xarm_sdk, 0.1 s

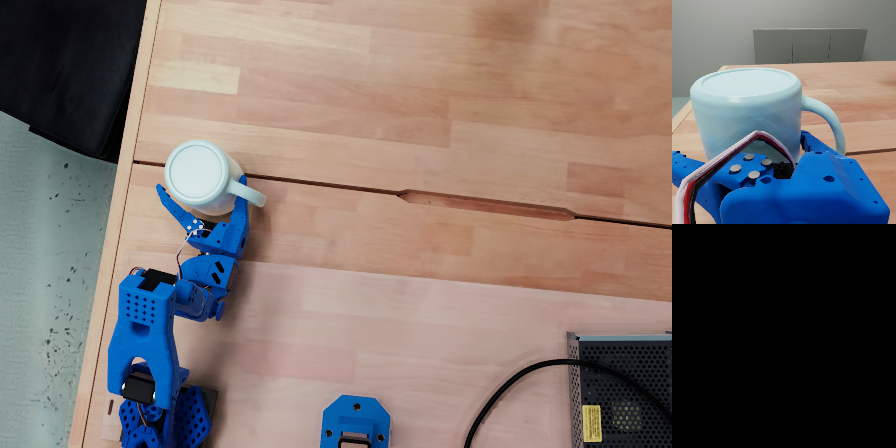R 273 -11 40, 99 -6 -15, -6 -100 0, 92. Camera 168 -233 853, 10 10 -99, 20 -98 -8
arm.set_servo_cartesian([273.5, -10.9, 40.3, -179.0, -81.5, -4.4])
arm.set_gripper_position(679)

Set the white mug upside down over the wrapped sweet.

arm.set_servo_cartesian([256.8, -16.9, 42.1, -179.4, -76.5, -4.1])
arm.set_gripper_position(788)
